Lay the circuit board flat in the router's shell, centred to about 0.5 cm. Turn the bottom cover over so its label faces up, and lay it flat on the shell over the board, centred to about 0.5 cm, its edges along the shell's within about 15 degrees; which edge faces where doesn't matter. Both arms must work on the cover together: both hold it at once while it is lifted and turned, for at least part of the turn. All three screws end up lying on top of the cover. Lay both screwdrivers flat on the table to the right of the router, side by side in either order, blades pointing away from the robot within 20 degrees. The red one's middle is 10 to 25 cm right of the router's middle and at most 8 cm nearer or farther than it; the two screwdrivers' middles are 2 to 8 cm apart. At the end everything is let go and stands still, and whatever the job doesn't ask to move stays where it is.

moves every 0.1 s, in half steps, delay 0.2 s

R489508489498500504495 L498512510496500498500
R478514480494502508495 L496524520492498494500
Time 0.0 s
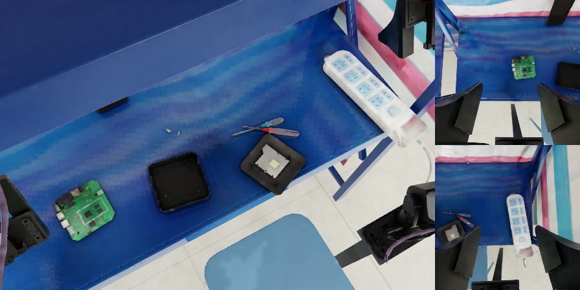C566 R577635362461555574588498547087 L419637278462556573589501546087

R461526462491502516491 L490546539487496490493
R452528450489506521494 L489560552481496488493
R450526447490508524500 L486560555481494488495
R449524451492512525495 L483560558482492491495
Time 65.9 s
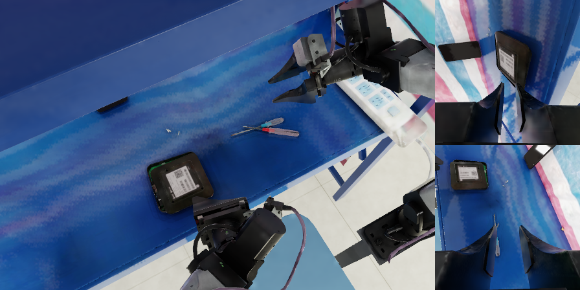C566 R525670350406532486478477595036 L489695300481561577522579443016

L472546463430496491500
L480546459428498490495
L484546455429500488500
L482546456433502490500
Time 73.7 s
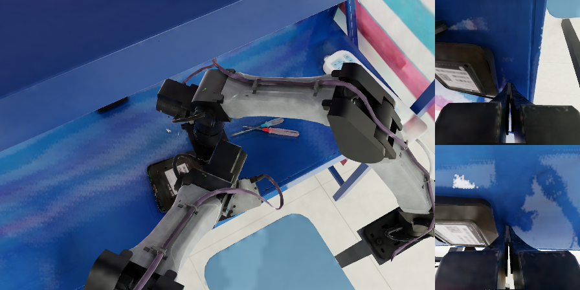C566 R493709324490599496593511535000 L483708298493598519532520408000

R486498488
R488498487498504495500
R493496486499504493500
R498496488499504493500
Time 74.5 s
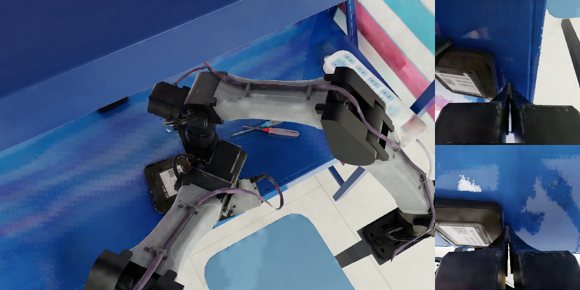C566 R488709323488599497593513535000 L483708298493598519532521408000

R506496492498502495500
R508496492
R505496498
R504496502
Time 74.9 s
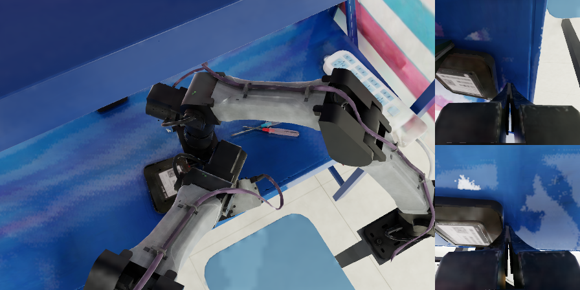C566 R488709322490599496593511534000 L483708298493598519532521408000

R502498501
hold
hold
R506492502 L500486494
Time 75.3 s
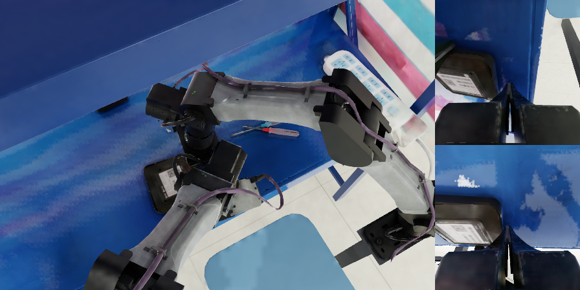C566 R489709322491599495594510534000 L483708298493598519532521408000

R507486503 L500474489
R520462510502496501500 L494448478
R530440517503492503500 L489430463497498501500
R540416523506482507514 L472430458494492500500
R547394532511474511506 L458440459494488500500
R549396533511472511500 L453462461489486500500
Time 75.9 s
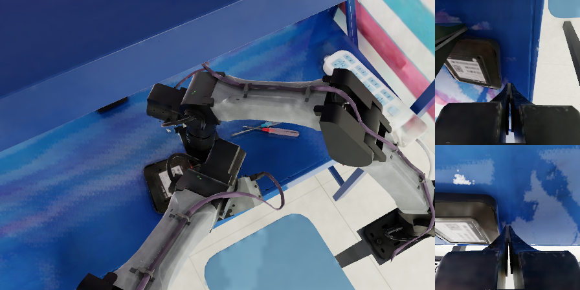C566 R491707322493600495593508536002 L482698297495597524533525409000

R562418532513464510500 L441468460490480498514
R578444532514458508505 L435468463490478494505
R567466527513464505506 L451476467492482492500
R561472536517460511507 L463482480493478491500
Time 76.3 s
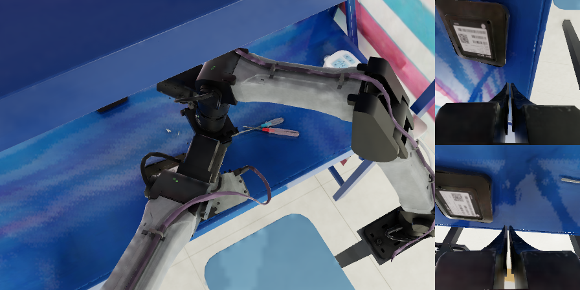C566 R498694326488599497587512548003 L472690294493597525543525413008

R557476541521454517505 L475490492493476486506
R568478545524446521508 L478496511494464482508
R565474553527442524505 L483500525498456480507
R561474557528440527508 L493508532497452477506
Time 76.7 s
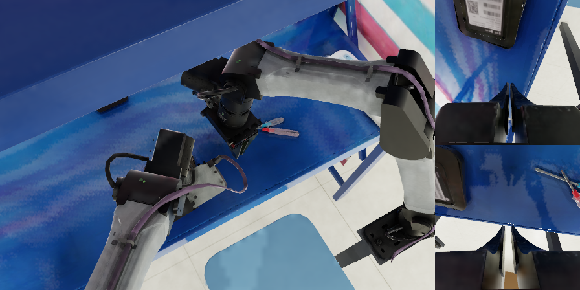C566 R511693328489599497577511563011 L465686294494596526555525420005

R557478556528438527505 L495518533495450476500
R558482552528438527508 L496520535495446474507
R558482552526436526505 L497518540497446475500
R557480550525436528507 L498516542500446474506
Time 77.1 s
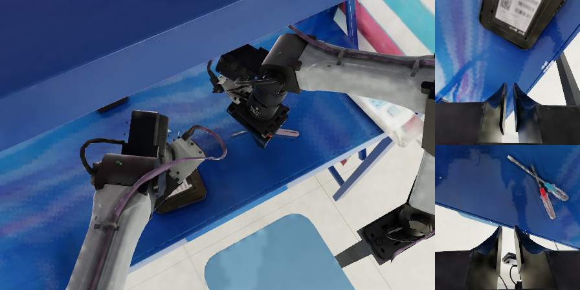C566 R524692334482598501558509581020 L461684300496596528574522436011

R554480548525436528505 L498516542500446474500
R547490543526438526500 L497518544501444472506
R537498541524442525500 L496518550503444473500
R513516536519454521500 L499518549502448475506
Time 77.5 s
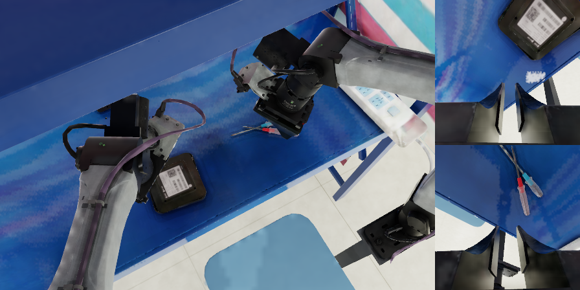C566 R536690340474597502536507593028 L457684306497595530589516458018

R494526530517468518500 L502518546503454477500
R479528524515478517500 L506518539502460479500
R479522519511484515500 L509520530501470483500
R480522518510490513500 L508522527498476484500
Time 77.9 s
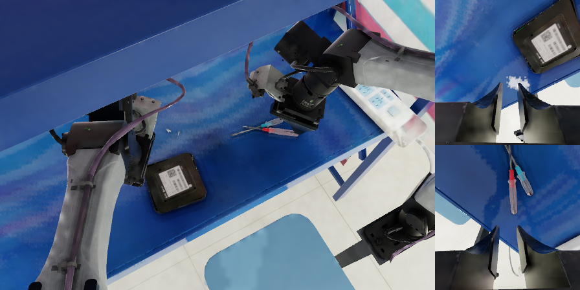C566 R539694343470595502520505598028 L455683312498595533597510479023

R482524517509492510500 L509522525500480485500
R488526514507494509500 L507522525499482487500
R488526513505494509500 L506522522499484487500
R488524513505494509500 L508522523498486488500
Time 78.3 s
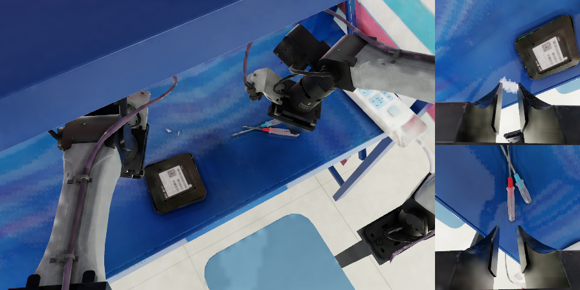C566 R538697344468595503518503598028 L454683314498594534599506489023

R489520511505494509500 L509522521498488488500
R491518511505494509500 L509522519498490490500
R492518510505494509500 L508522516498492490500
R492514510506496507500 L509522515498494490500
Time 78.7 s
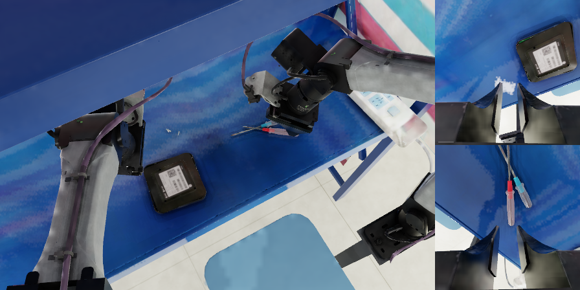C566 R537699344468595503518503598028 L454683315498594534600505493023

R494512508506496507500 L509522515497494492500
R494508508506496507500 L509522515497496492500
R494508508506496507500 L508520512499496493500
R494508508506496507500 L506512507
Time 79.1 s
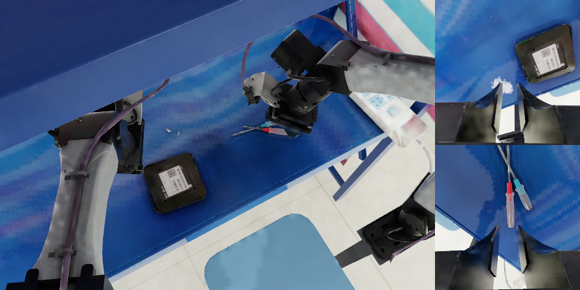C566 R537700345467594503517503598028 L454684316499594533600503495023

R495508507506496507500 L505502504
R495504507504496506500
R494498508504498506500
R495494507502498505500
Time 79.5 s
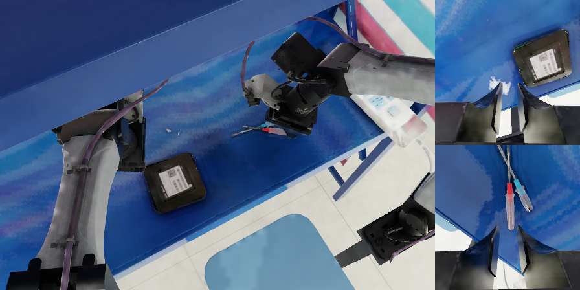C566 R537702345467594503516503599028 L455686317501594534600500496023

R497496503
L499502497
hold
hold
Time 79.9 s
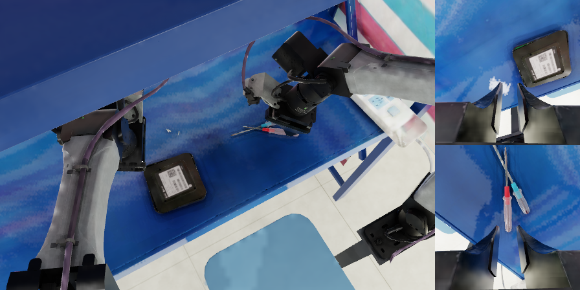C566 R536701346464593504515502599028 L455686317501594534600500496023

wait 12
R500508500
R499518502500498500500
R497526501
R493528506
R490528509502496501500
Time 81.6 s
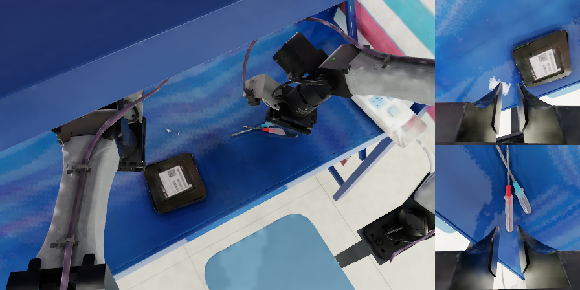C566 R537703345465594503515503599028 L455686317501594534600500496023

R489528511
R490532509
R493536506
R494534504
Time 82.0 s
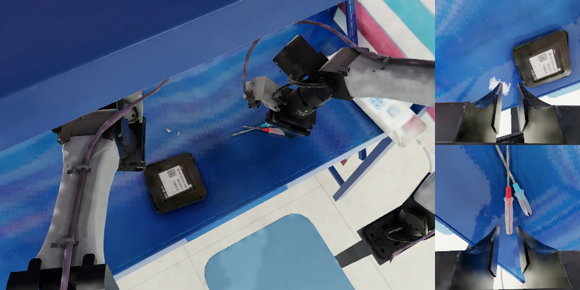C566 R537704345464593504514501599028 L455686317501594534600500496023

R494530504
R493528506
R493526506
R494524504
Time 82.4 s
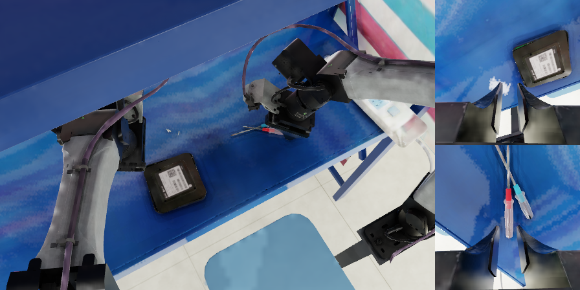C566 R537706345464593504514501599028 L455686317501594534600500496023

R494522504
R495522502
R495522502
R497522503
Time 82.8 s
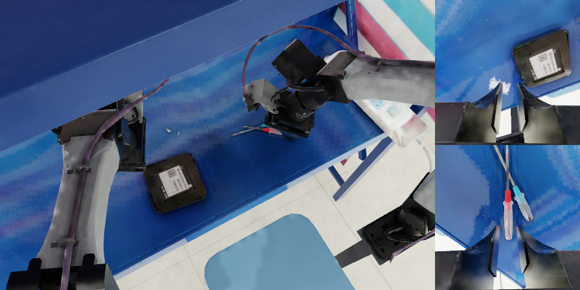C566 R536706346464593504514501599028 L455686317501594534600500496023

R497518501
R497508501
R497508501
R497508501
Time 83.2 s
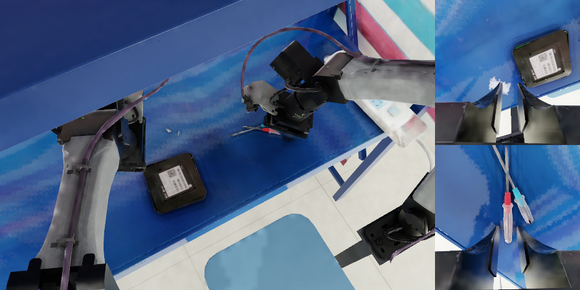C566 R536708346464593504514502599028 L455686317501594534600500496023

R497508501500498500472
R497508501500498500472
R499508497498500499486
R502508496498500499492
R502508496498500499492
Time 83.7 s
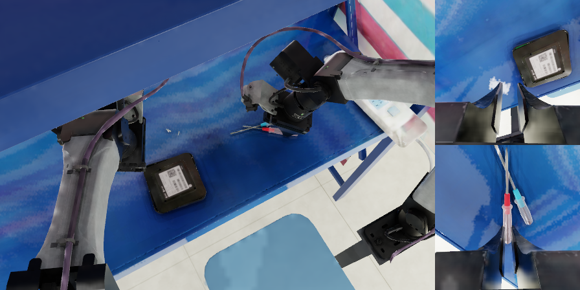C566 R536708346464593504514501599009 L455686317501594534600500496023

R502508496498500499491
R502508496
R502508496
R502500496
R502494496
R502462496
R502432496
R499394497
R493362501501502503492
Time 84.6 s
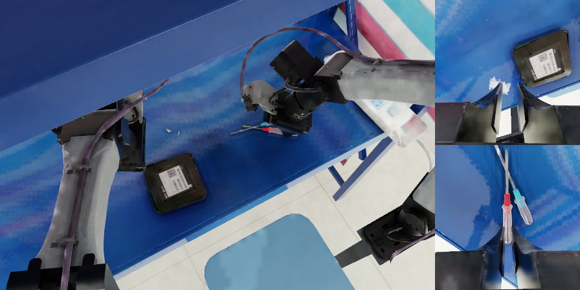C566 R536708346465594503514502599009 L455686317501594534600500496023

R484366491505514504491
R482390475503524503491
R482432456499540497491
R475458451500552496491
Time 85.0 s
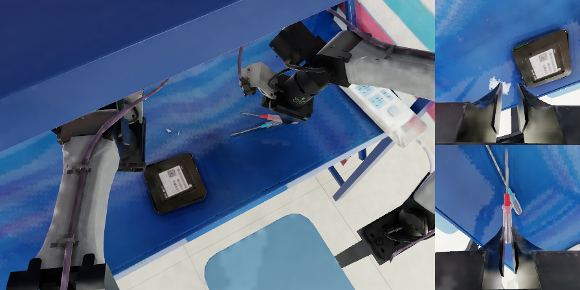C566 R533693347462592505516501599009 L455686317501594534600500496023

R467464458503562497491
R464464466506568500492
R459464472509570504491
R455466477511572505491
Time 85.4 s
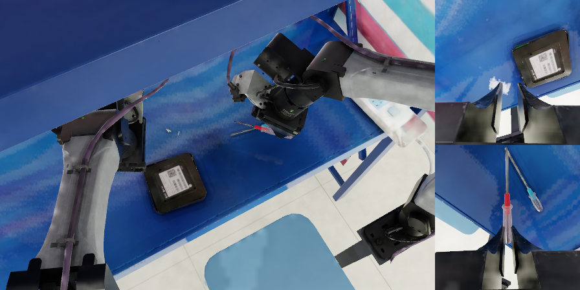C566 R528692336469595507535504594009 L455686317501594534600500496023

R450466479510574506491
R447470482510574506491
R447474480511574505491
R453478478510574502491
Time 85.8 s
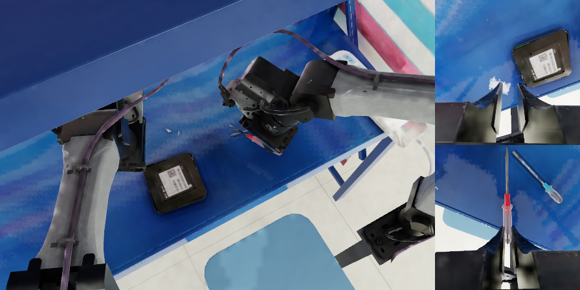C566 R521692329473595517559503580009 L455686317501594534600500496023

R458482481510568502492
R463490485510564502491
R472508499510550502492
R475524507510538502491
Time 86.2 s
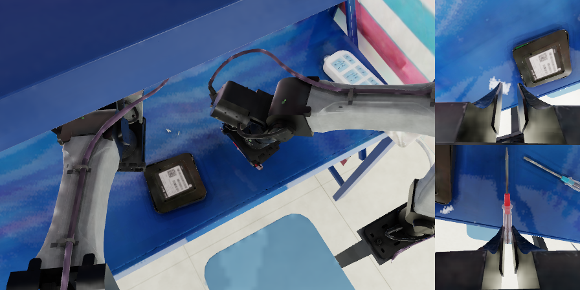C566 R513694323478595524579502561009 L455686317501594534600500496023

R483512515510526502491
R482514518511518505491
R479514519513512505491
R479520519513510505491
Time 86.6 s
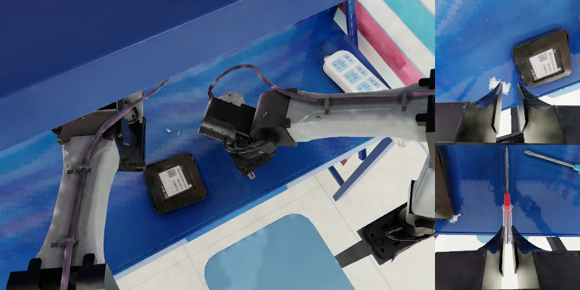C566 R512699322484595526586500551009 L455686317501594534600500496023

R485520515512508503491
R489514515510508502491
R488508514509508504491
R490506513509508504491
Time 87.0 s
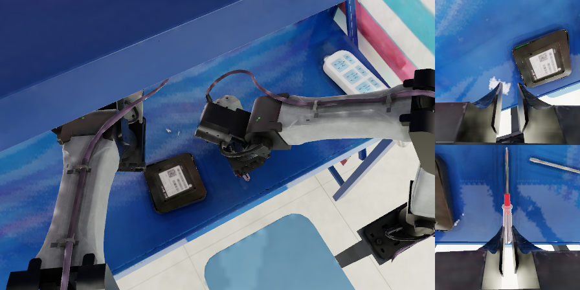C566 R510704323484595527586501550009 L455686317501594534600500496023

R492508514510506502492
R495506513510506502491
R493504512510506502491
R493504512510506502492
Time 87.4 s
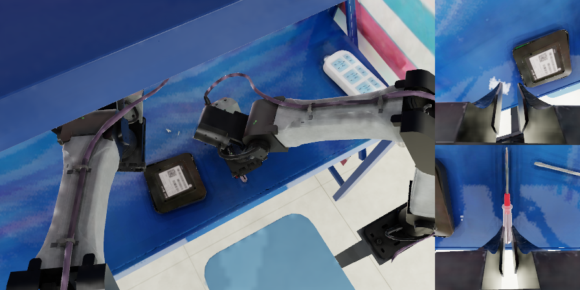C566 R508707323483595527587501550009 L455686317501594534600500496023

R493502512510506502492
R497498512509506499491
R497494512509506499491
R497494512509506499491
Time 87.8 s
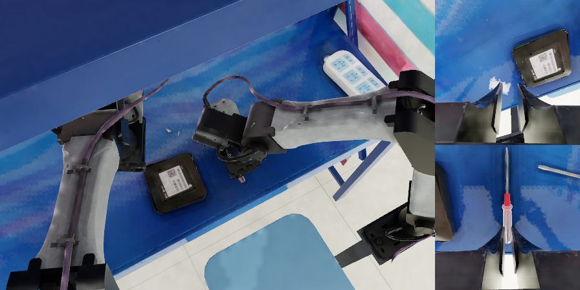C566 R508708323482595527587502550009 L455686317501594534600500496023

R497494512509506499492
R497494512509506499491
R498494510509506499491
R498496510506506500491
R499494508504504500491
R498496506
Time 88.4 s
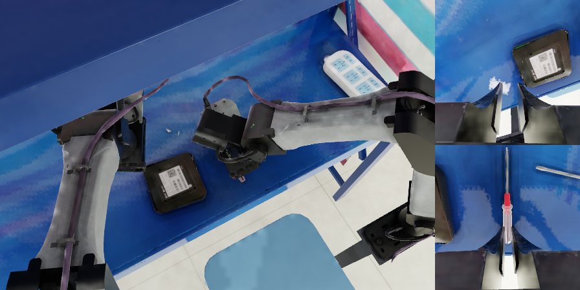C566 R508708324483594530588500548009 L455686317501594534600500496023

R497496503
R497496501
R498496499
R499496497
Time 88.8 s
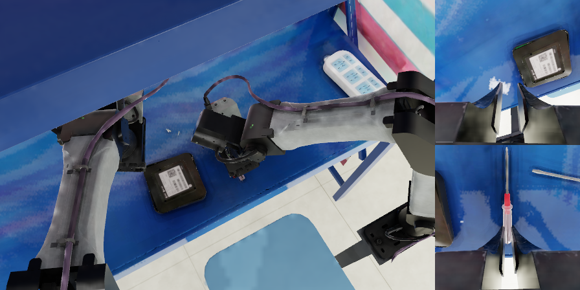C566 R508708325484593532588499547009 L455686317501594534600500496023

R499496497
R499496497499500502514
R498496499499500502508
R498496499499500502518
R500496500499498502510
R500490500499500502508
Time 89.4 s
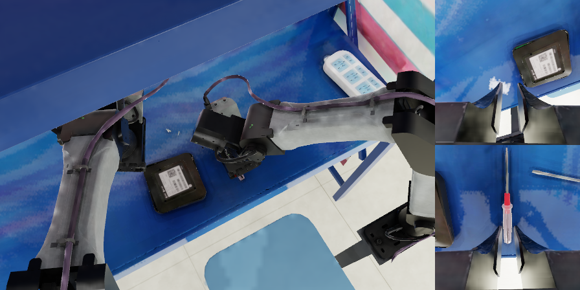C566 R507708325484593532588499547021 L455686317501594534600500496023

R502482501
R502452501
R501422503499496502500
R508412508499486502500
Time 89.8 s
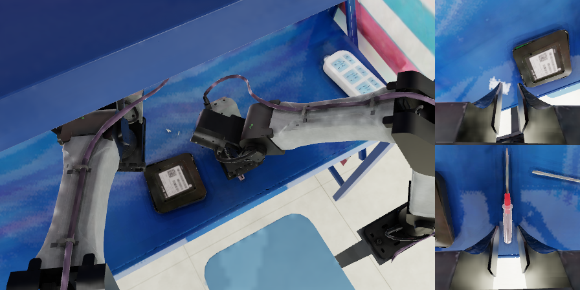C566 R507707325484593532588499547028 L455686317501594534600500496023

R518414509499478502500
R532438517498462499500
R538462524498452499500
R538478529498442499500
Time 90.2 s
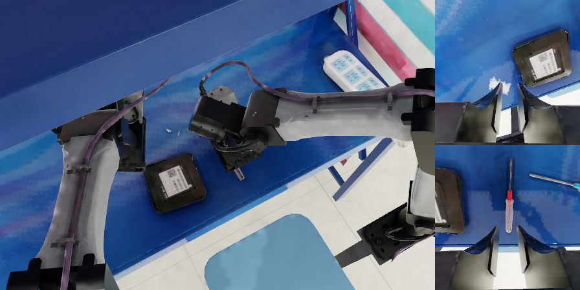C566 R507697327480593532585500553028 L455686317501594534600500496023

R541490526496436498500
R536494523497434501500
R527494524498432504500
R523492523500430506500
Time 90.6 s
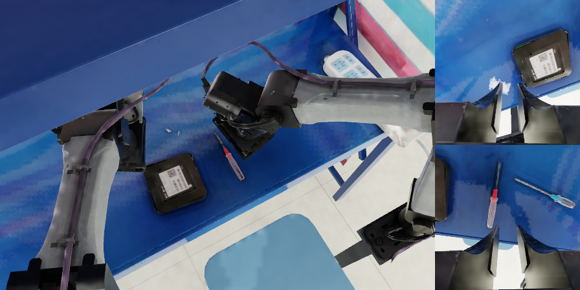C566 R513695333477594525570498571028 L455686317501594534600500496023

R521490524499430508500
R522490524501430509500
R522490524501430509500
R523490523501430509500
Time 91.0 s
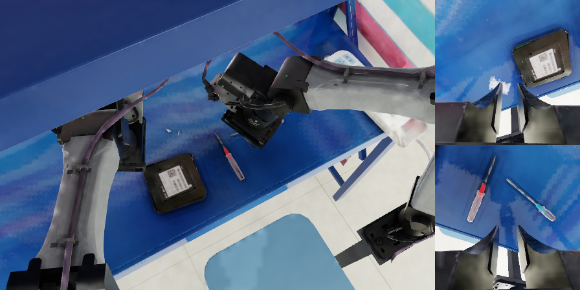C566 R518696338473595516548499588028 L455686317501594534600500496023

R524490521498430510500
R527492520498430510500
R527492518497428507500
R529492514498428506500
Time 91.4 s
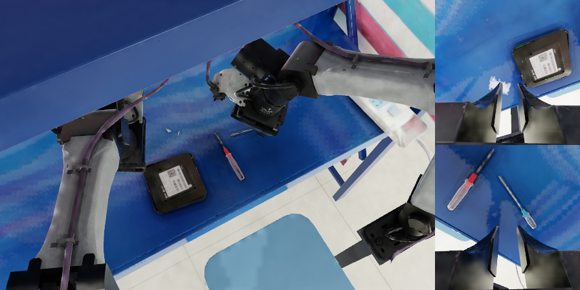C566 R522696344468594507522500598028 L455686317501594534600500496023

R526492515498428506500
R522494515495430507500
R521500517495434507500
R514506503494450504500
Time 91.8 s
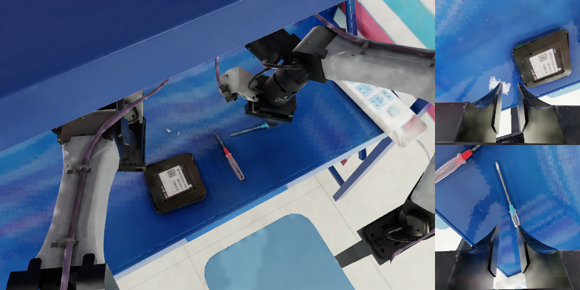C566 R526694350466594499493499600028 L455686317501594534600500496023

R509516495492460503500
R501518492492470503500
R498522495492476503500
R500518496494482504500
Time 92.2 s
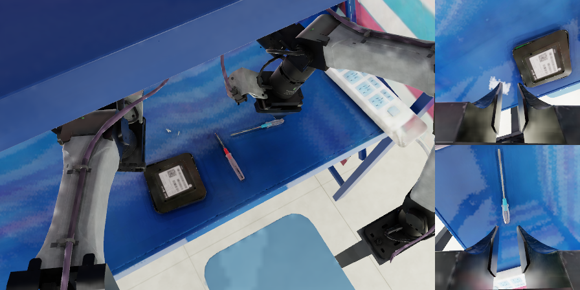C566 R528696352467594492474499597028 L455686317501594534600500496023

R497516497493486506500
R493516495493490506500
R493520495493492506500
R493520495493492506500
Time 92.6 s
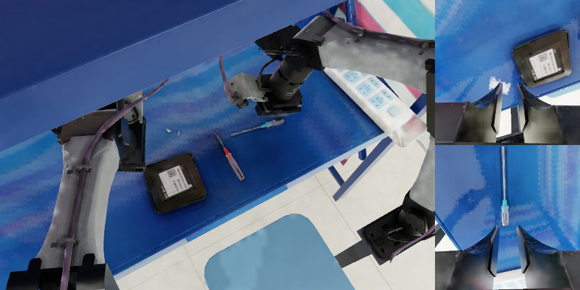C566 R529698353468594490470500595028 L455686317501594534600500496023

R493514495495494507500
R494512493495494507500
R494510493495494507500
R494510493495494507500
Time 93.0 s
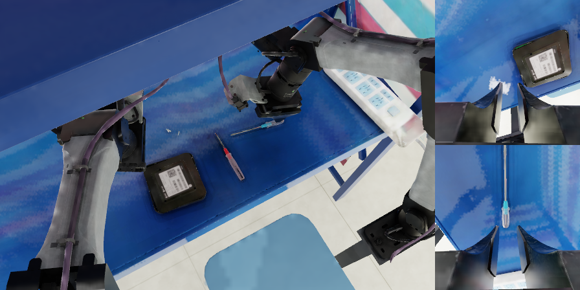C566 R529700353469594489469501595028 L455686317501594534600500496023

R495510491495494507500
R495510491495494507500
R499510491493496506500
R501510492495498502500
